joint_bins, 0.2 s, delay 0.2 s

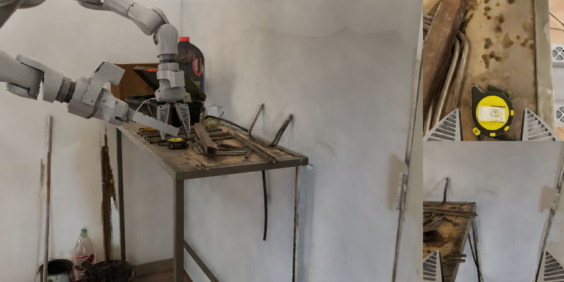R joints -129 3 9 -163 5 -17 6, 331 -264 150, 92 0 -40, 1 -100 3, 119. L joints -51 47 119 -107 -49 43 -40, 479 106 48, 1 -26 -97, -100 -2 0, 75. Camera 8 -1307 363, 38 90 -22, 92 -39 1

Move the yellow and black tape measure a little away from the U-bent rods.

128 128 128 128 128 128 128 252 130 126 128 130 128 127 129 164
